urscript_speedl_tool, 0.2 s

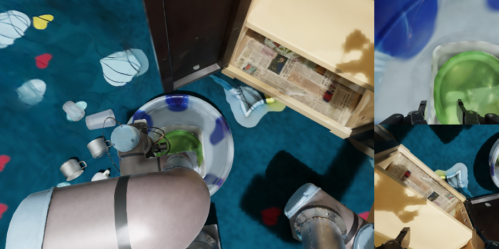R 463 479 237, -10 88 46, -99 -3 -17, 87. L -129 989 142, 14 99 1, 99 -14 9, 45. Camera 1101, 0 97 25, 100 0 0

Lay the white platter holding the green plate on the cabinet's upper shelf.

speedl(in_tool([0.000, 0.000, 0.000, 0.00, 0.00, 0.00]), a=5) # right
rq_move(0) # right
speedl(in_tool([-0.001, -0.004, 0.030, 0.00, 0.00, 0.00]), a=5) # left
rq_move(122) # left
